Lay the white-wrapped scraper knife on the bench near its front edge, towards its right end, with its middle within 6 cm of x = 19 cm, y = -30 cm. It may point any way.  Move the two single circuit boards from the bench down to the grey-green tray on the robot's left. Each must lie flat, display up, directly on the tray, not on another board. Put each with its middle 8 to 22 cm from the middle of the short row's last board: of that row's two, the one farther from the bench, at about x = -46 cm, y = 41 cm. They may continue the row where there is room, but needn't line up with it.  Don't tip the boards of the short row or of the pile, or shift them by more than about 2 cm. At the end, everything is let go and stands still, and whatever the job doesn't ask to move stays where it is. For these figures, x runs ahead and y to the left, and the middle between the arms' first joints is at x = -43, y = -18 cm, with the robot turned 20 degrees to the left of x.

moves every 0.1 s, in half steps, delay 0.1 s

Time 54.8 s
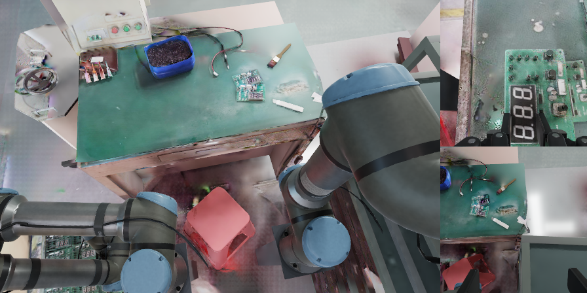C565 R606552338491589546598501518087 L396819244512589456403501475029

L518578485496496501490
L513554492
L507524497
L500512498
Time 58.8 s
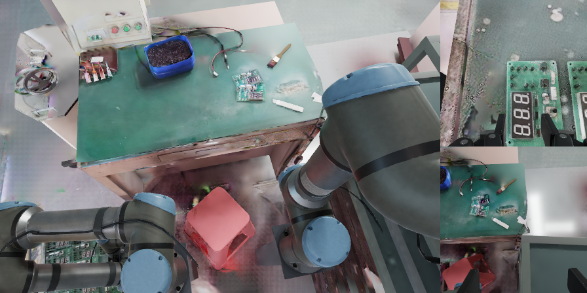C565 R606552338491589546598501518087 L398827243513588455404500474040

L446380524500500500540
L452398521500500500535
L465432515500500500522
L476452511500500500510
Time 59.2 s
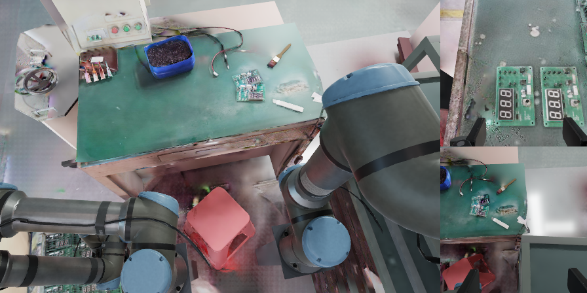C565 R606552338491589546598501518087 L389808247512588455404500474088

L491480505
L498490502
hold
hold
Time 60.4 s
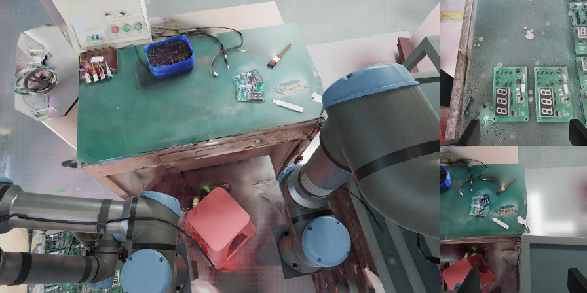C565 R606552338491589546598501518087 L388806247513588455404500474088

hold
hold
hold
hold
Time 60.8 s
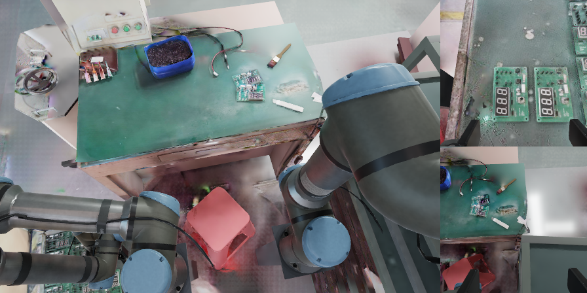C565 R606552338491589546598501518087 L388806247513588455404500474088

done
